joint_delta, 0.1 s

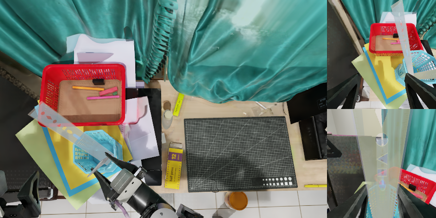R joints 61 126 87 43 12 -1, 336 327 223, 64 76 6, 76 -65 0, 39. L joints 58 92 89 -50 43 42, 310 493 257, 81 0 -58, 0 -100 1, 64. Camera 318 216 768, 26 -5 -96, -2 -100 5

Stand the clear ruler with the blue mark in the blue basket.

R500501483516500500489 L500500500500500500501
